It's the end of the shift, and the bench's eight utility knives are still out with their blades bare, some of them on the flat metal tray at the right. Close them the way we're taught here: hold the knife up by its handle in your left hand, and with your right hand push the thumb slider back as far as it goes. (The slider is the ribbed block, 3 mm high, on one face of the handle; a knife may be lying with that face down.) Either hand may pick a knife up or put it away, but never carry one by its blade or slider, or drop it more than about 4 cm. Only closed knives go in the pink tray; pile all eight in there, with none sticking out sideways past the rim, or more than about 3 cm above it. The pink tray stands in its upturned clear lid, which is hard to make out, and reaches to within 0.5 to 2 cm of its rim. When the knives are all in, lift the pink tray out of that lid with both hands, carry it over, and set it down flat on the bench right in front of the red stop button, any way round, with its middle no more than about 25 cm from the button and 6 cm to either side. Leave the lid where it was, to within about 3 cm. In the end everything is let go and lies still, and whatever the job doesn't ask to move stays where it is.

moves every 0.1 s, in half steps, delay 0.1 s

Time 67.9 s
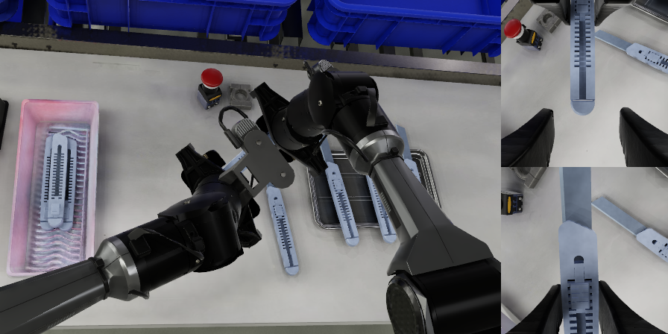C561 R539683356482594530565534432023 L527675335520581556565532431047

L507540535496498504493
L507546537494498506493
L504534524496498504495
L503516514
L502504506
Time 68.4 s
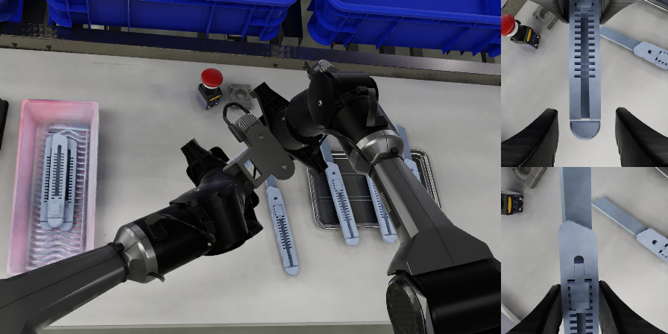C561 R539683356482594530565534432023 L528682341517582554565532431041

L500500504
hold
hold
hold
hold
L500500500498500500460
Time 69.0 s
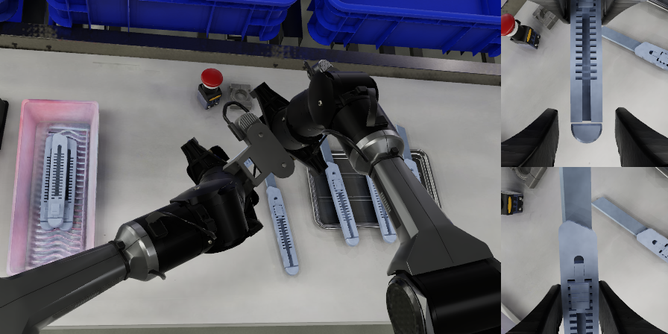C561 R539683356482594530565534432023 L528682341517582554566532431041

L500500500500500500460
L500500500500500500474
L500500500500500500480
L500500500500500500480
L500500500500500500480
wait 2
R500500500500500500522
R500500500500500500522
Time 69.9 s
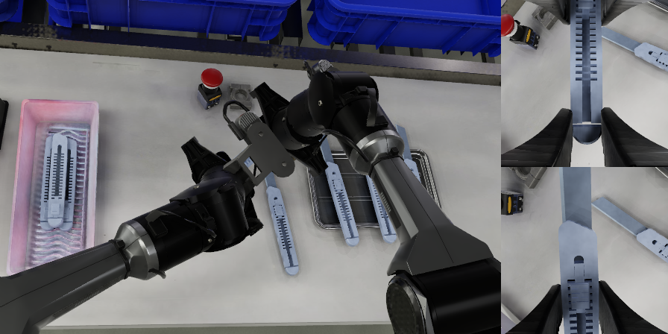C561 R539683356482594530565534432026 L528682341517582554565531431021

R500500500500500500518
hold
hold
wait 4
R505472490
R510444481500500502500
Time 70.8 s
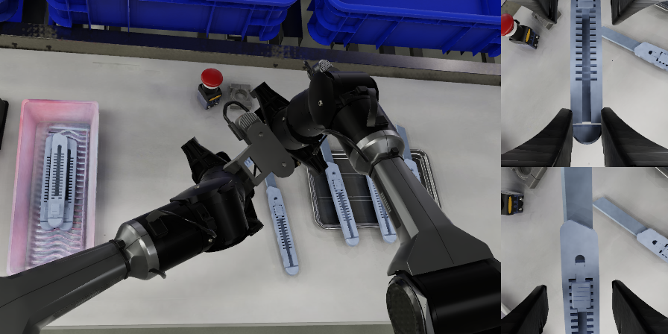C561 R539682356482594530565534432043 L528682341517583554565531431021

R512444481
R509444483507496513500 L494490498493502489490
R505448486514490523500 L488480495488504479490
R503448488522486532500 L480466494482506469490
R499452492525484534500 L481454492479508460490
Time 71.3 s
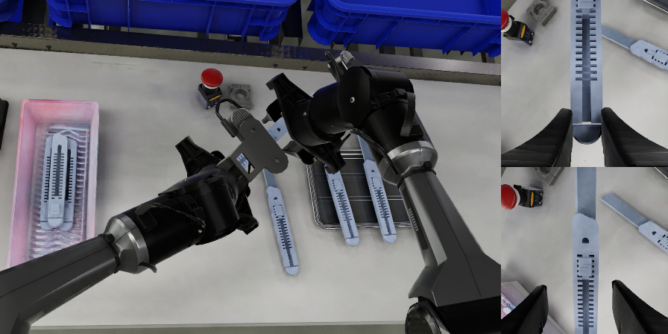C561 R541669353471589536563546437043 L525680341524584548567522429021

R496456498525484536500 L483450491477508458490
R494458500525486538500 L485450489475508456490
R490460501525486538500 L487452487475508454490
R488460503527486540500 L489452487476508452490
R486460505527484540487 L491450487476508450490
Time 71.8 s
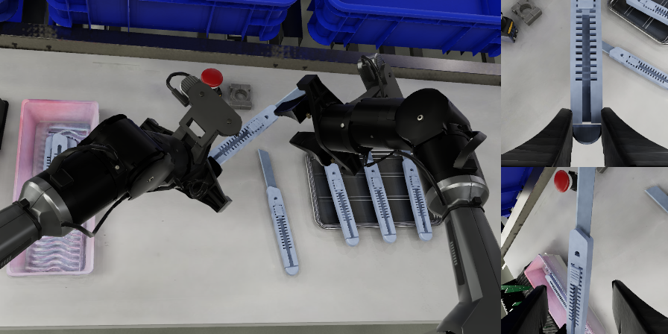C561 R542662351450573546556568453043 L519671340544583534566495425021

R484460505525484542487 L493448489474506450490
R478460502525482544493 L493448487474506450490
R472458498523480546500 L493448483470508450490
R474468496515484535500 L503462482477506462490
R476478496506488527500 L513474485484504473490
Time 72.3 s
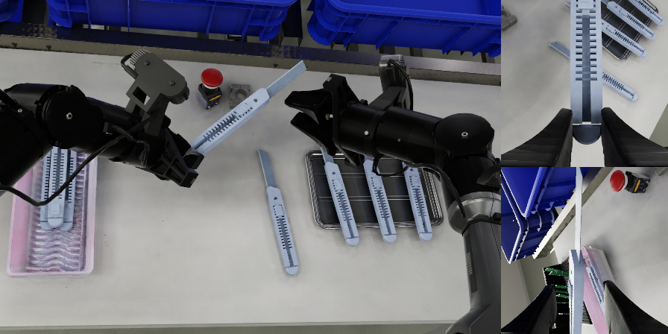C561 R542655353432549555542587475032 L512661340568571519557465426021

R480490496498492520500 L519484485489500483490
R480494494495494518500 L519488485491500485490
R480496494495494518500 L519488485491500487490
R480496494495492516500 L519488487491500487490
R484496497495494514500 L517488489491500487490
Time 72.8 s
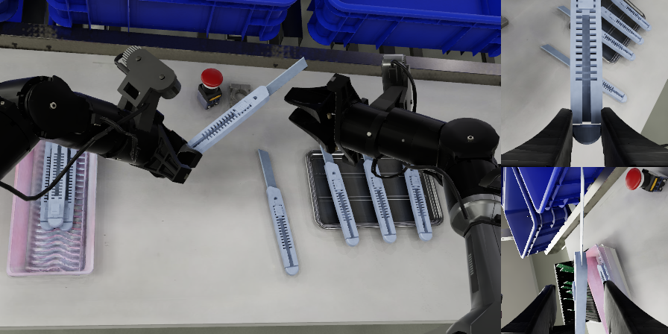C561 R541654353429545554538589476032 L512660340570569517556462426021

R490498497495496510500 L515490491493500489490
R494496500 L508496495494500494490
R496496500 L504500496
hold
hold
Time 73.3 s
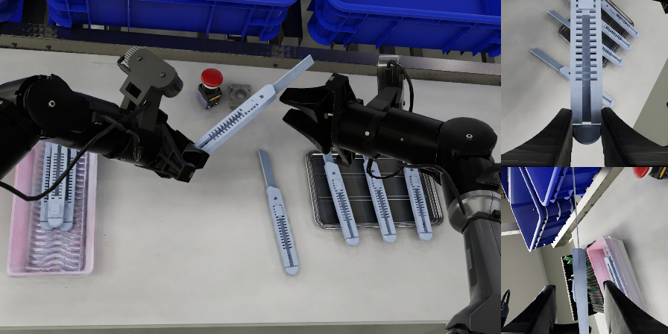C561 R540654353426543552535590475032 L514659339573566516554457428021

hold
hold
hold
hold
hold
